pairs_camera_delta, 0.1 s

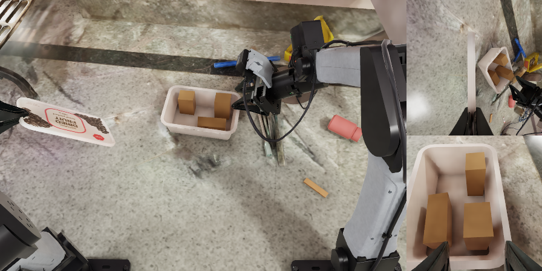R 81 -86 807, -78 18 60, 19 -85 50, 45. L -312 -36 611, 47 -4 88, 46 -84 -28, 5. Camera 730, -3 -52 -85

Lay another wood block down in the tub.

R: position x=-4 y=+5 z=+8 rotation rx=-1.5 ry=-2.1 rz=+0.4 grip=+1 | L: grip=-5
